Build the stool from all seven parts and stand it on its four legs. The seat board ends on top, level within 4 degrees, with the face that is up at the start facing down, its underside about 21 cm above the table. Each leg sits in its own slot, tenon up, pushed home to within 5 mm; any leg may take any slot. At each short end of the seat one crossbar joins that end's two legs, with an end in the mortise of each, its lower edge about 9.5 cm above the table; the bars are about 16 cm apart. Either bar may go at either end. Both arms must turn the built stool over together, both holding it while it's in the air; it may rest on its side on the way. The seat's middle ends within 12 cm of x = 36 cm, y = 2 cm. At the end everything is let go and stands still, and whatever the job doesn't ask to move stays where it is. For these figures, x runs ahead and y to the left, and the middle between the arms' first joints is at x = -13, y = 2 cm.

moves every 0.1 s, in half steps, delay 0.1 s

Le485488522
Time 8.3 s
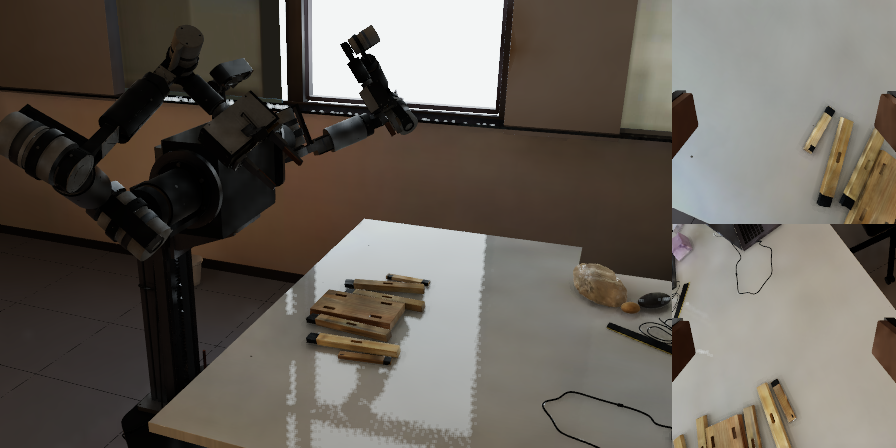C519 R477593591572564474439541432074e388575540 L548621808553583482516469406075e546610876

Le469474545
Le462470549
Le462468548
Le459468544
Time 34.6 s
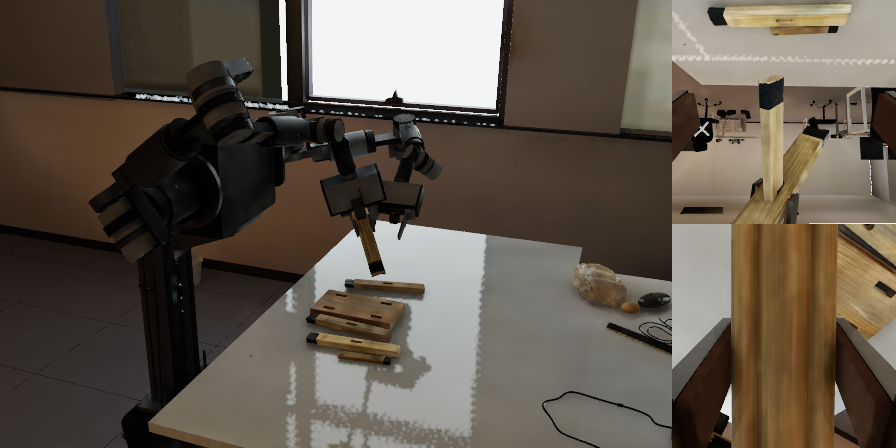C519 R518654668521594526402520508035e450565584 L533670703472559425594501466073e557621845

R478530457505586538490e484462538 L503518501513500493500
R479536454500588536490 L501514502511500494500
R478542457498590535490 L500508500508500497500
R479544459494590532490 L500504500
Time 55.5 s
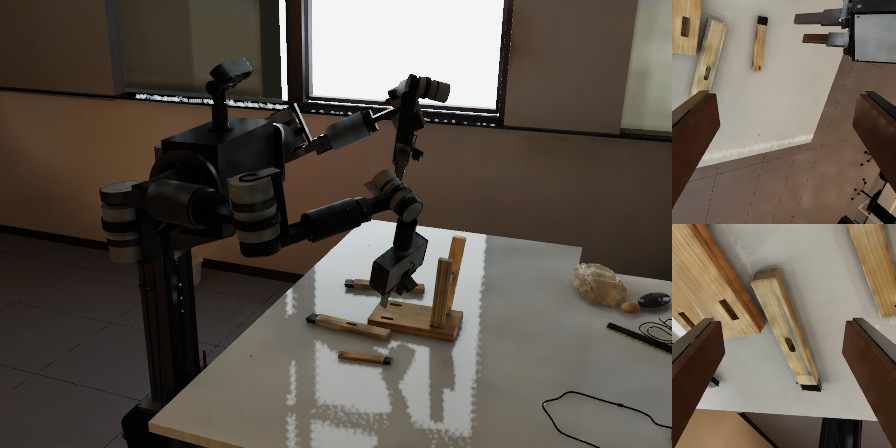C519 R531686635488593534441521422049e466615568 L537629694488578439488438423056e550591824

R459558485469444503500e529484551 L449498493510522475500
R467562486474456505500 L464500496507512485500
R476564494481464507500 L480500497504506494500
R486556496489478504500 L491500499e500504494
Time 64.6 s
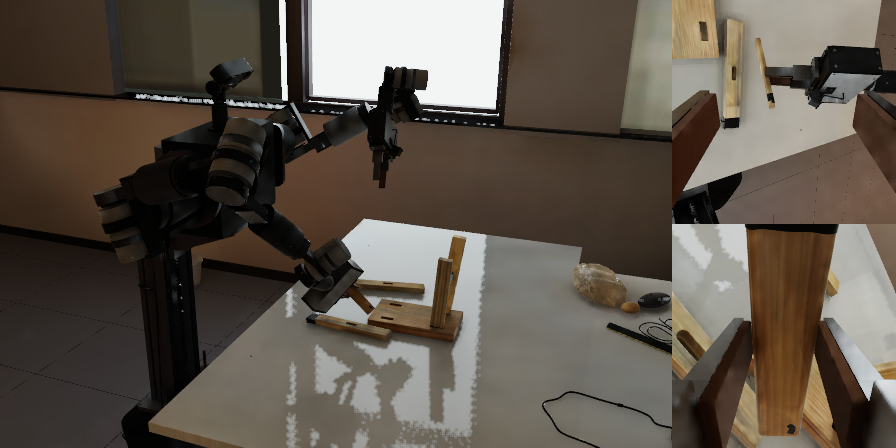C519 R510691667536545581575434503026e452593560 L528629693492583445472445422056e547584817

R492500520545536548490
R493500517541528543490
R494502513537522538490
R497508510530518530490
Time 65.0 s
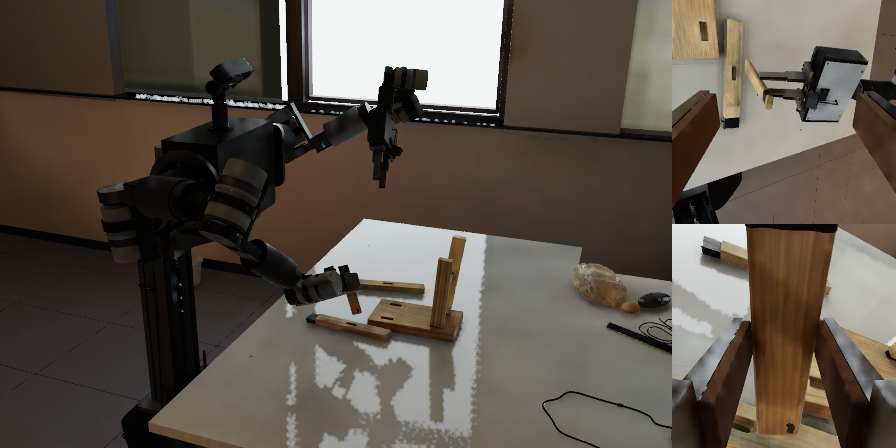C519 R509691670542532585589467468026e451608552 L528629693492583445472445422056e547584817

R496512508524514525490
R498516505517510517490
R499518504510506511490
R499518503507504508490e508518504
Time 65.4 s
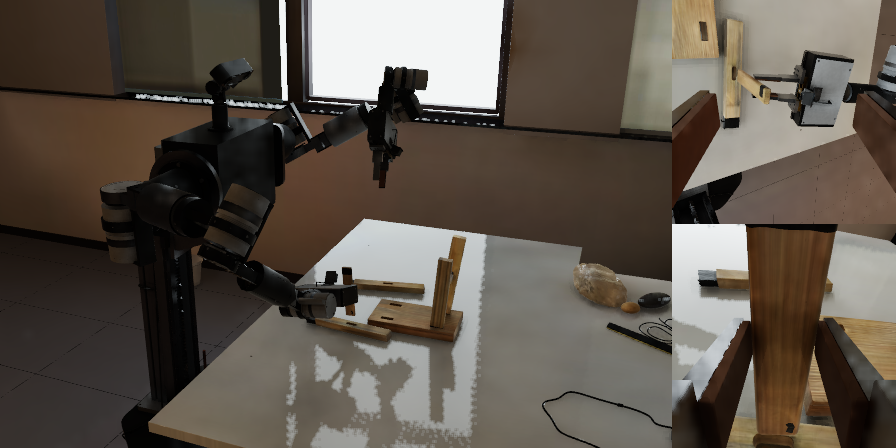C519 R509694672545527585589484458026e451617549 L528629693492583445472445422056e547584817

R498518501504502505490
R500512500
R500506500
hold
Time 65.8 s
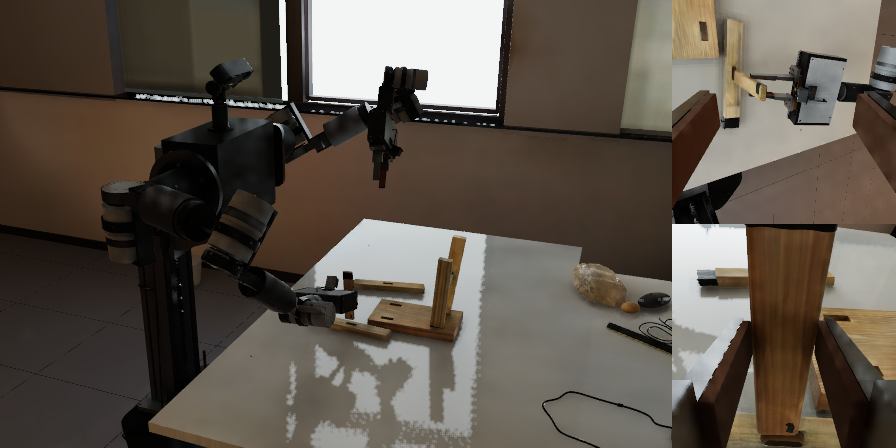C519 R509696672545526585589487457026e452619550 L528629693492583445472445422056e547584817

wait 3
R500502500
R499504498501500497490
R499508498502500495490
R501512497502502493490
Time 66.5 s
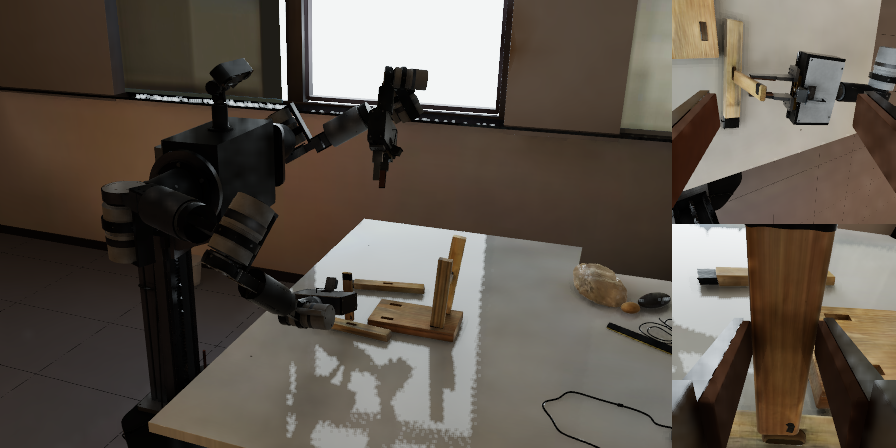C519 R508697672546524586589486457026e451621549 L528629693492583445472445422056e547584817

R501510497
R501508497
R501508497
R499508498
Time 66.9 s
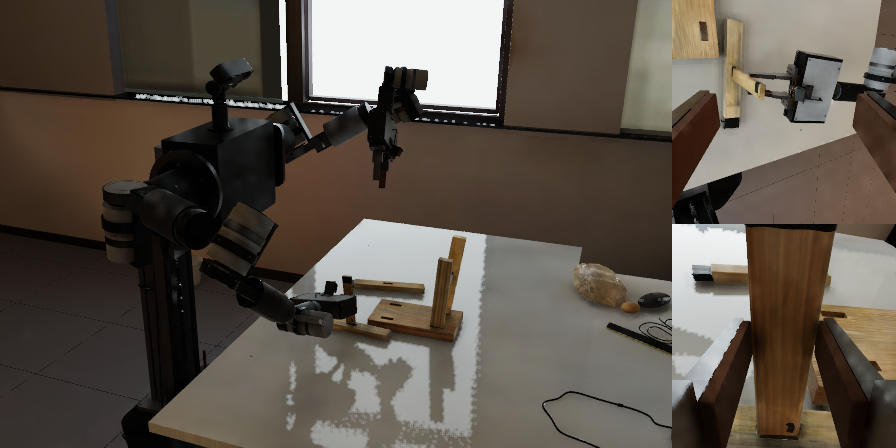C519 R509699671547523585588484456026e451625549 L528629693492583445472445422056e547584817

R500510500
R502514499
R502512499
R500510500
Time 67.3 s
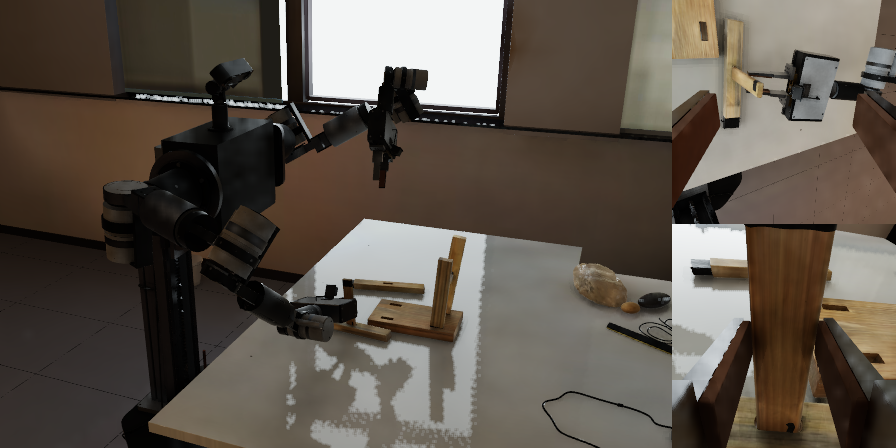C519 R509701671547523585588484456026e451626549 L528629693492583445472445422056e547584817

R500506500
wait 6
R500502500
R500506500
R500508500
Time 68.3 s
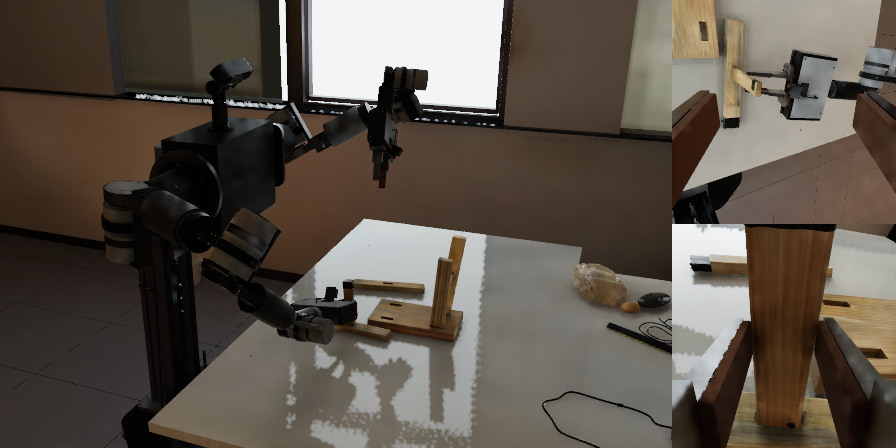C519 R509703671547523585588484456026e452627549 L528629693492583445472445422056e547584817

R500508500
R502508499
R502506499
R499506498
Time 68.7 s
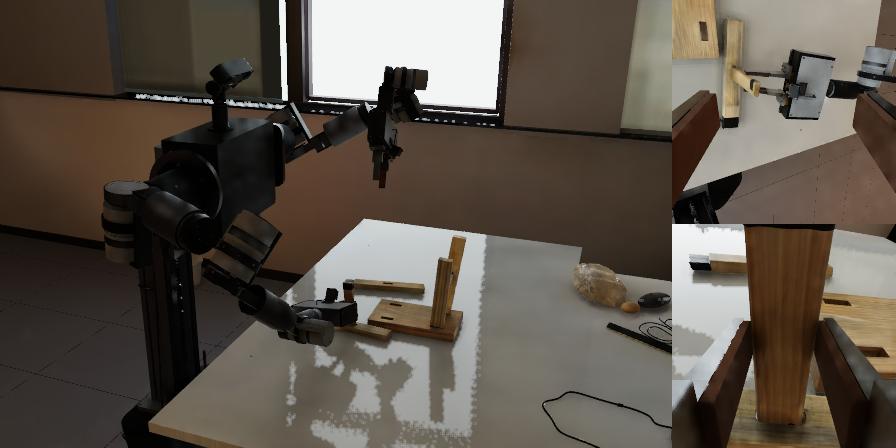C519 R509703671547523585588484456026e452628550 L528629693492583445472445422056e547584817

R499504498
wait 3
R500498500
R500494500
R500474500
R500454500
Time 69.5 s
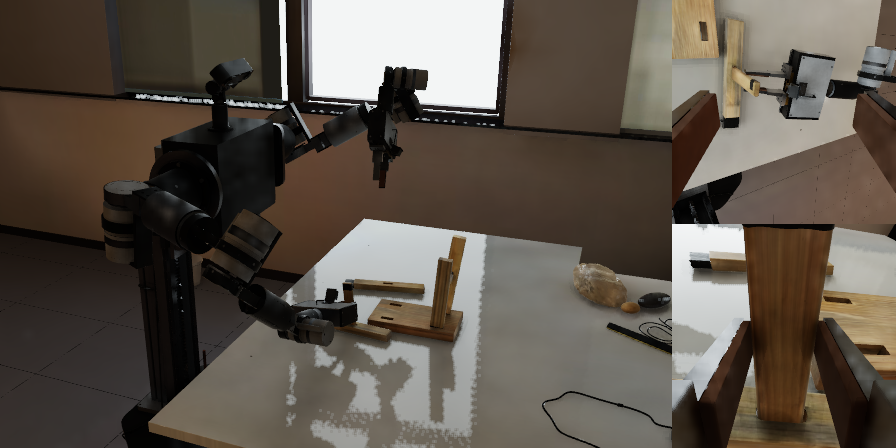C519 R509702671547523585588484456026e451625549 L528629693492583445472445422056e547584817

R502430499501498496490
R502414499497498492490
R501404497491496486490
R501400497488492477490
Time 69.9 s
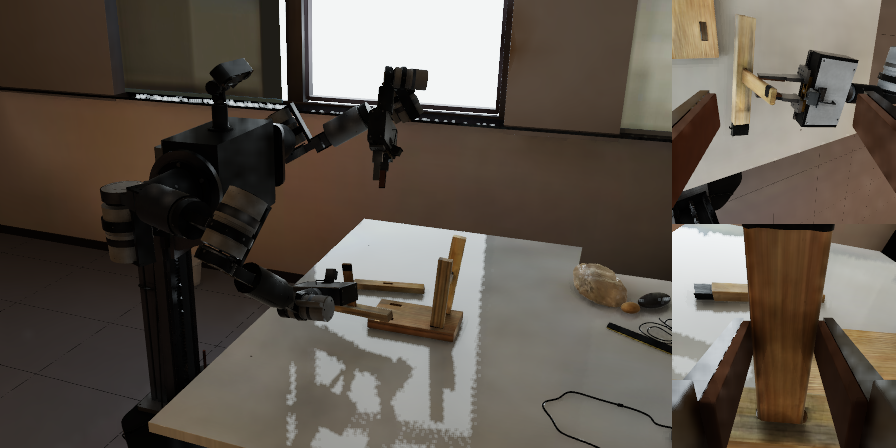C519 R509684671546523585588478458026e448612548 L528629693492583445472445422056e547584817

R502404499481488464490
R503404501472484452490
R504412501467480442490
R507418502461476431490
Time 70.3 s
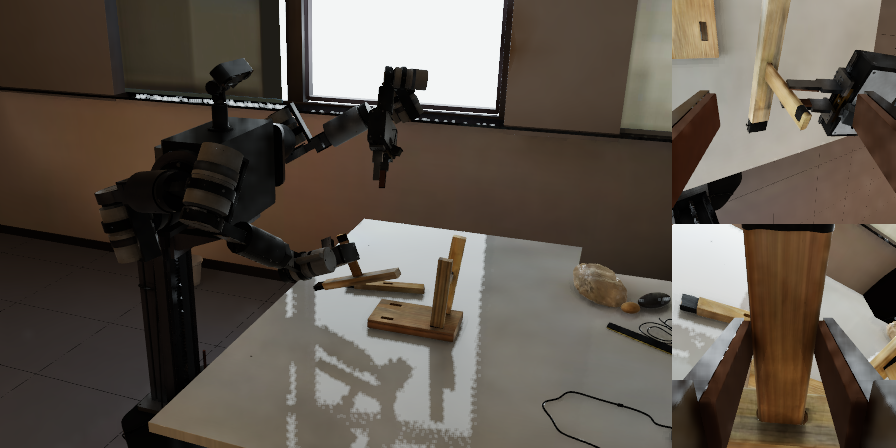C519 R509665671544525586578442477026e442594550 L528629693492583445472445422056e547584817

R510442505458472424490
R513466506457470420490
R517484505459470419490
R519494506459468419490e510490516
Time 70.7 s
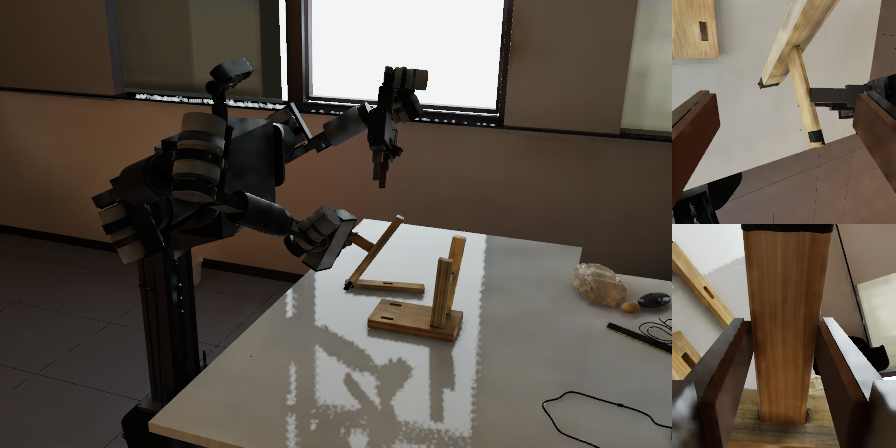C519 R512656672540528587530406516025e440585553 L528629693492583445472445422056e547584817

R520498508459468419490e514492516
R520498508460468417490
R520498508462466418490
R518500508463466420490
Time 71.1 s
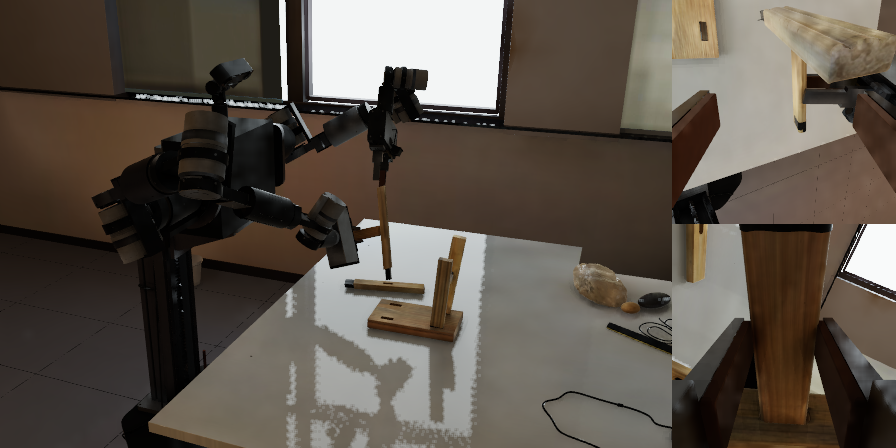C519 R516656673536531588462419544025e442585554 L528629693492583445472445422056e547584817

R518500508464468422490
R520500508466468423490
R519500506471470432490
R517500507475474443490e513506508
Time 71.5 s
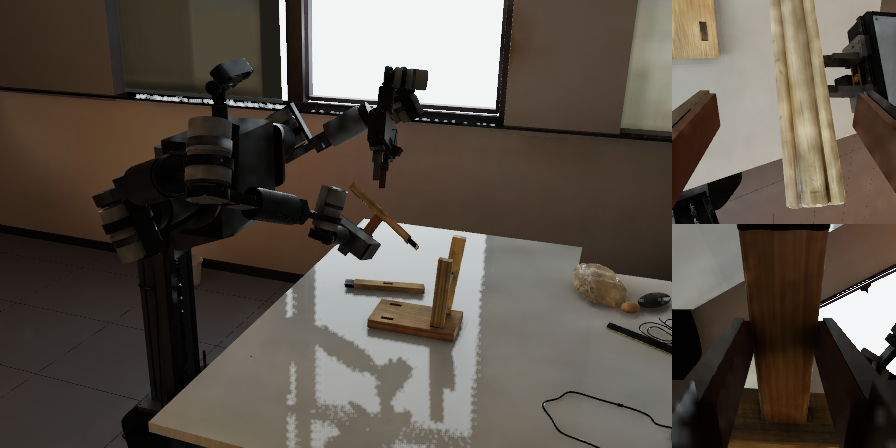C519 R520656674533533588416468544025e445588555 L528629693492583445472445422056e547584817

R515500505480480456490e512502509
R512500504485484465490
R508498504492490477490
R503498503496494489490
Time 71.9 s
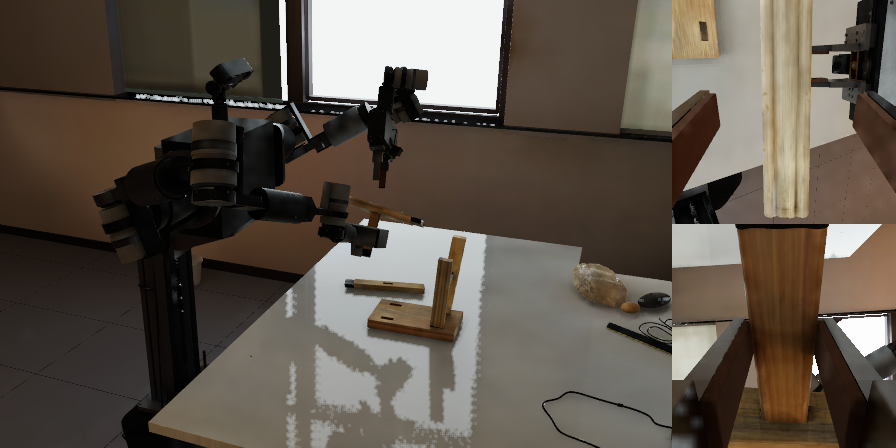C519 R523656675532535588406497535025e447589556 L528629693492583445472445422056e547584817

R503500501498496494490
hold
hold
hold
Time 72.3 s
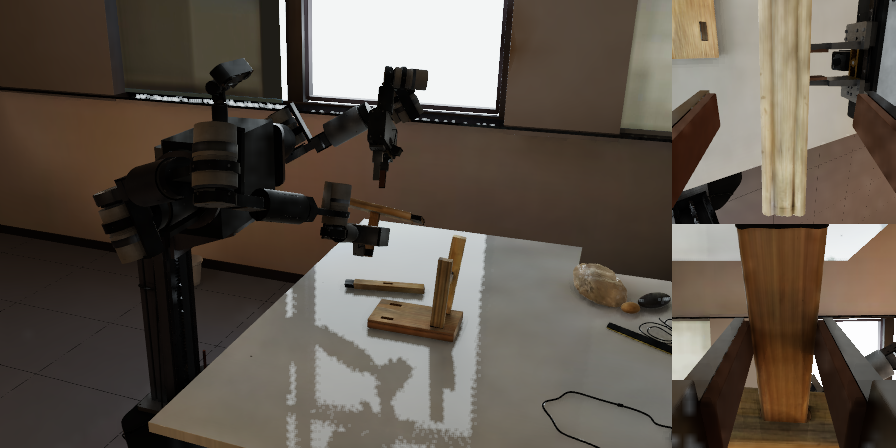C519 R523656676531535589406499533025e447590556 L528629693492583445472445422056e547584816

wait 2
L498508494
L496518489
L492536477501500497500
L491550469
L491552469504500499500
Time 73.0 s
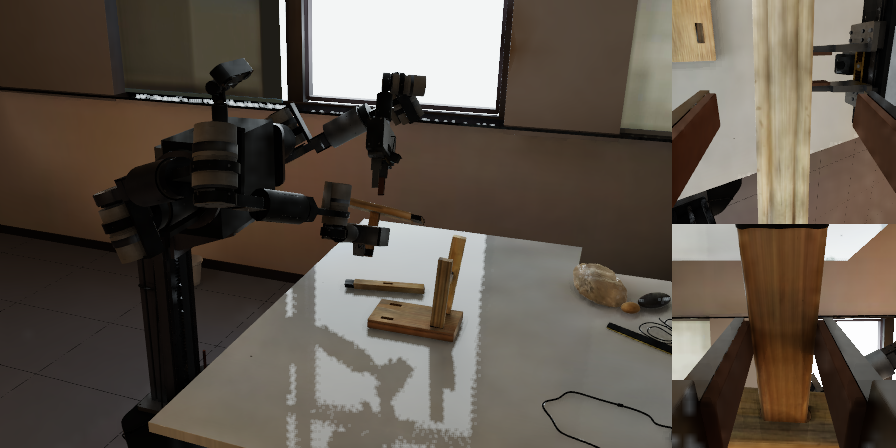C519 R523656676531535589406499533025e447590556 L527635689493583445471445421056e547586813

L493550469
L495538474
L496530482
L499518490500500500460
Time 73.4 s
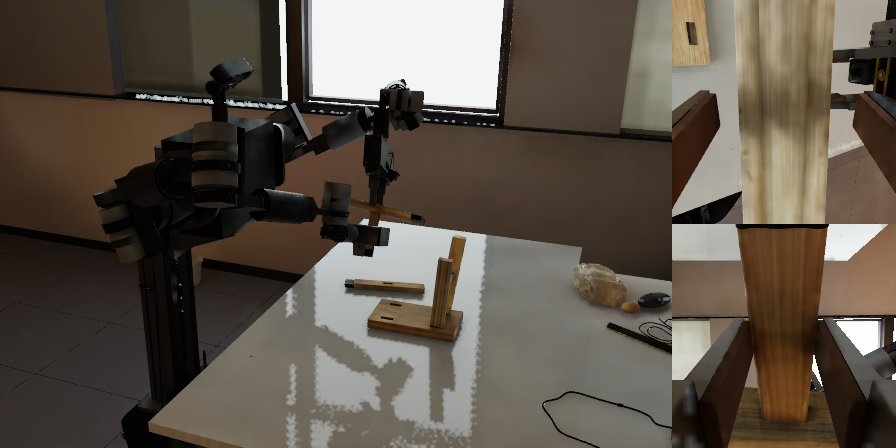C519 R523656676531535589406499533025e447590556 L526644683493584446471447421056e547588807

L499508496500500500460
L499502498500500500466
L500502500500500500467
L500502500500500500467
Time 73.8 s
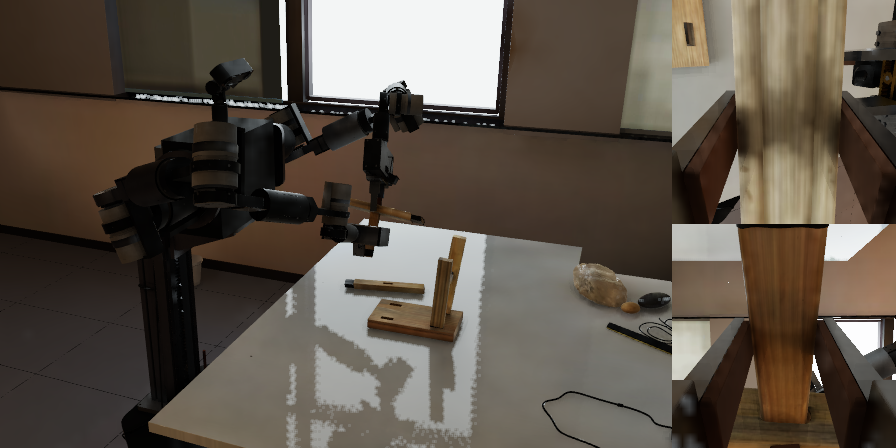C519 R523656675531535588406499533025e447590556 L526645683493584446471447421035e547589806

L500500500500500500467
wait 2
R500500500500500500540
R500500500500500500540
R499500498500500500536
R499500498500500500511
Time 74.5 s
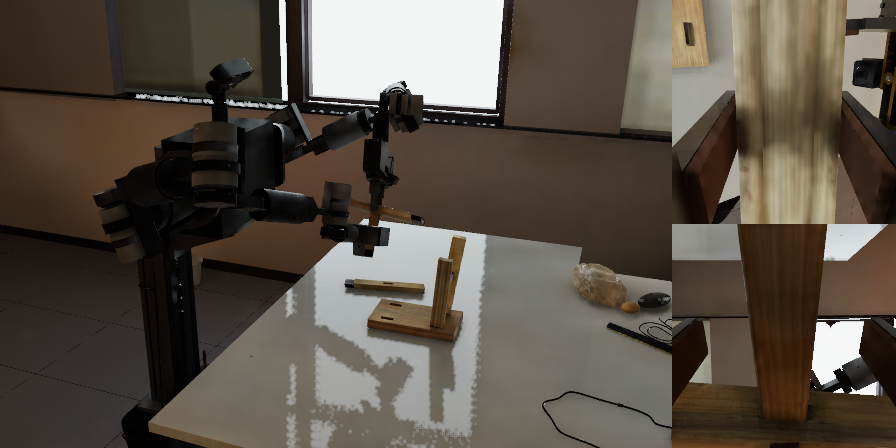C519 R523656676531535589406499533071e447590556 L526645683493584446471447421035e547589806

hold
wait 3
R499500498
R499498496
R494494483
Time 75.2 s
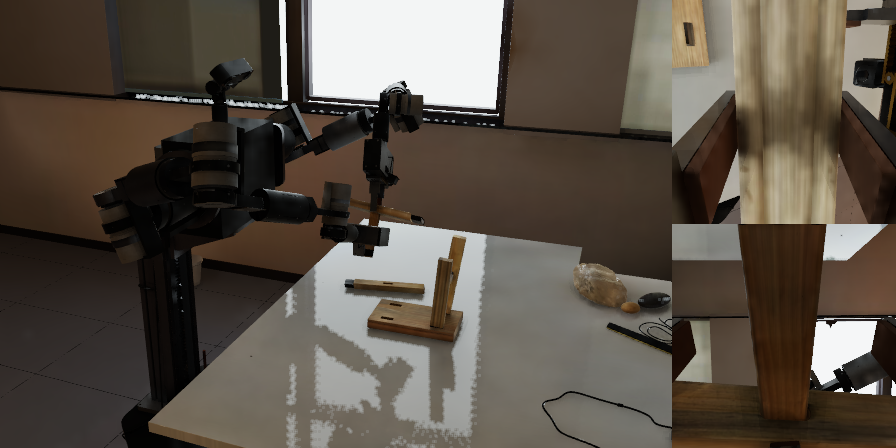C519 R523656675531535589406499533074e446590555 L526645683493584446471447421035e547589806

R490490472
R488486466
R487486462 L501500502501498502490
R489496470496502501500 L501500508502492506490
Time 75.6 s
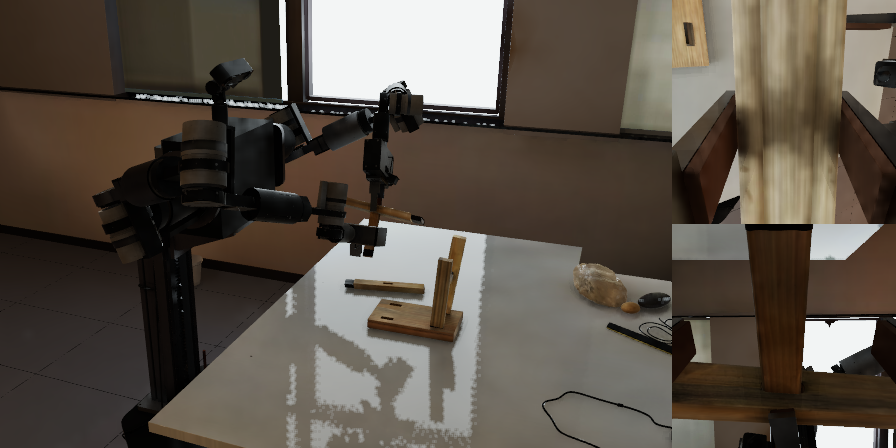C519 R520654668531535589406499533074e442588553 L526645683493584446471447420035e547589807

R493504479494502502500 L502500512505486507490
R492516490492500503500 L504500522507474514490
R493524498491500503500 L504500530509464520490
R492530501489500504500 L508500540513452525490
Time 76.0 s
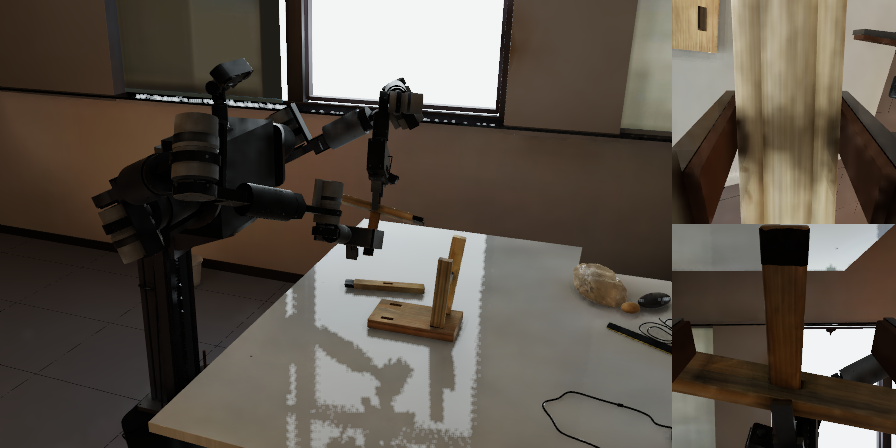C519 R519657666531540586406499534074e440584553 L526645687494586449493449414035e546586809

R490532501487500505500 L510498547517442530490
R490532501486500503500 L511498555518430534490
R492534501486498503500 L510500558519420536490
R492534501487498505500 L510502558518416534490
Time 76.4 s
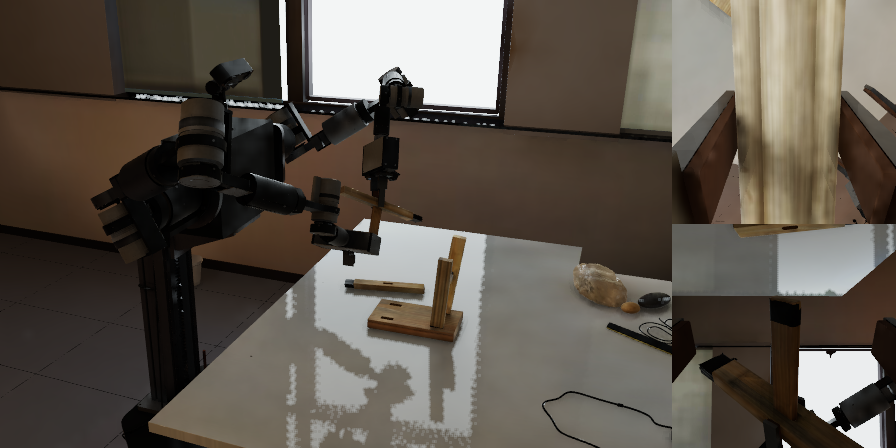C519 R517664666529550582406500534074e442579559 L528646699495591459551467420035e542578814

R492534503489500504500 L511506562520412533490
R492530503489500504500 L513516559520412531490
R492528501489500504500 L513524559520410527490
R494520500492500503500 L511536560519410523490
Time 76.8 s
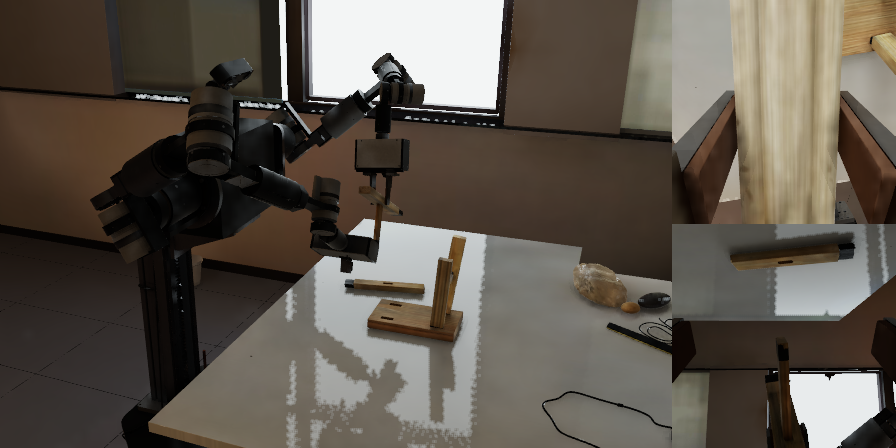C519 R515671666528557577406500534074e444575564 L531650712497596471596495471035e537569818

R496516501494500502500 L511546562518406521490
R498508501 L511552560519406519490
R498504501 L509554556519408517490
L508556552517408513490
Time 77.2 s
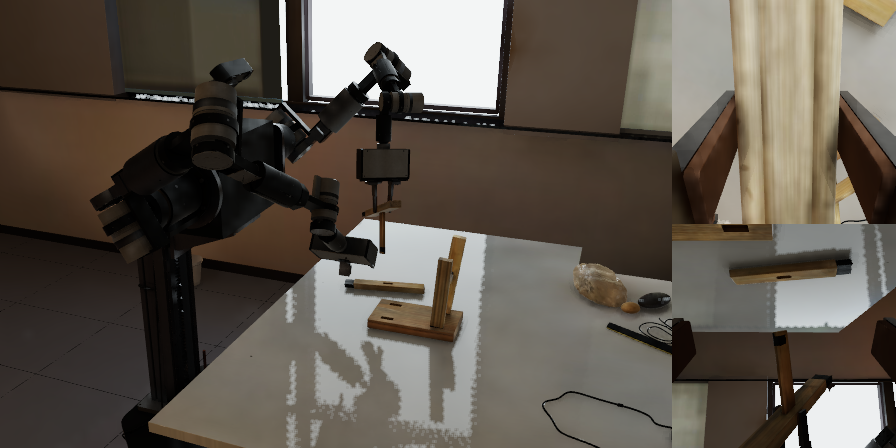C519 R515673666527559576406500534074e446573567 L533661725498599484590509543035e531561817

L508556546516410509490
L506556536515418505490
L506554528511428502490
L502554518509442501490
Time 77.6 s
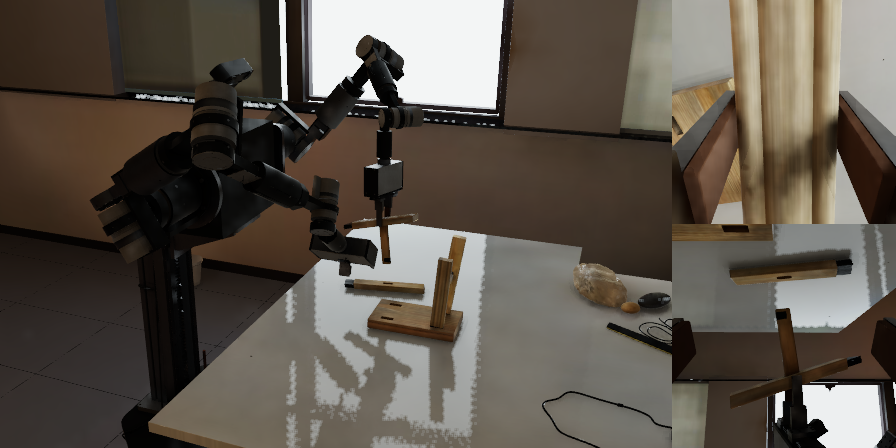C519 R515673666527559576406500534074e446573567 L534673733501600494545505589035e525557810

L500552513509452501490
L500544506506466500490
L501536502504478499490
L501524502502488499490
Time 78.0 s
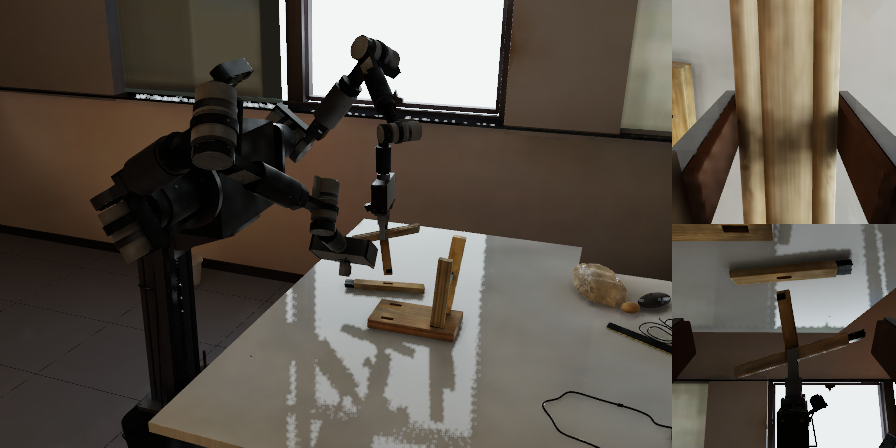C519 R515673666527559576406500534074e446573567 L534683735502600498520501598035e522556802

L499512503503496501490
L498506501
hold
hold
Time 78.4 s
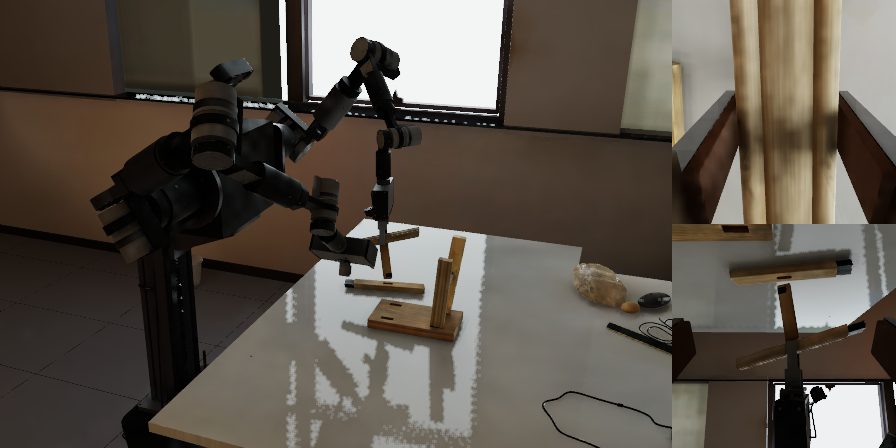C519 R515673666527559576406500534074e446573567 L534685735502600500518500598035e522557800

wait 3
L500504500
L500506500
L501510502
L501516502502500499490
